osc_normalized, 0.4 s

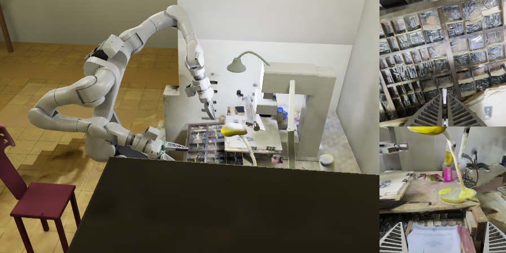R 357 -261 155, 94 0 -35, -1 -100 -2, 119. L 468 132 131, 32 -1 -95, 19 98 5, 4. Camera 514 -1551 1217, -8 82 -56, 99 10 0

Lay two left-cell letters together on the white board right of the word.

[0.000, 0.000, 0.000, 0.000, 0.000, 0.000, -0.99, 0.311, -0.167, 0.199, -0.054, -0.084, 0.183, 1.00]
